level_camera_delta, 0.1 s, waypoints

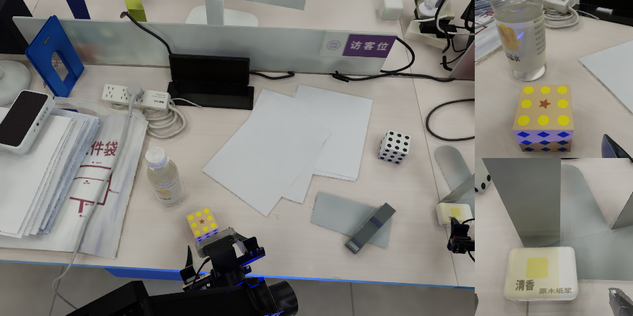R 507 767 261, 4 59 81, 100 1 -6, 88. L -56 755 220, -41 35 84, 90 1 43, 88. Camera 842, 0 88 48, 100 0 0

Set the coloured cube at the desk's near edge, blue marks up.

R499505503 L498504504500501501500
